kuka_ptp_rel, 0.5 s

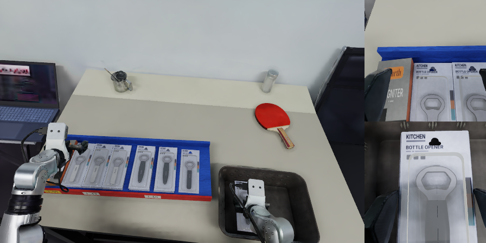R joints -16 -46 -8 -12 75 71 -32, 299 -249 41, 62 -2 -79, -1 -100 1, 68. L joints -42 71 -2 15 -63 59 1, 382 338 169, 81 8 -58, 6 -100 -7, 79. Camera 23 -37 774, 63 4 -78, 9 -100 3

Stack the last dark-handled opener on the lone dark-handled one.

R: PTP_REL {A1 -0.09, A2 -0.27, A3 -0.20, A4 0.00, A5 0.60, A6 0.28, A7 -0.39}
R: GRIP(62.7)
L: GRIP(80.0)
